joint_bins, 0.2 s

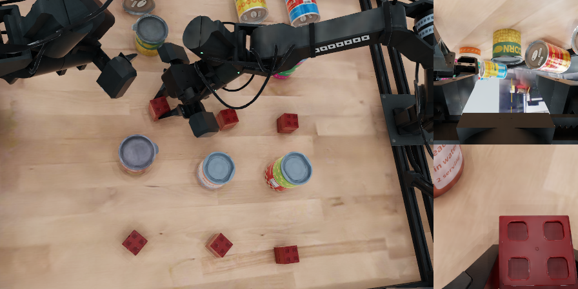R joints -8 134 91 -7 -19 -21, 30 116 23, -23 65 -72, 95 33 -1, 31. L joints 16 54 16 2 -20 -15, 126 199 103, 52 -65 -56, 78 63 0, 80. Camera -232 206 697, 26 -27 -93, -9 -96 26

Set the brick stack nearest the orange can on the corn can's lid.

125 116 133 111 126 126 52 128 128 128 128 128 128 255
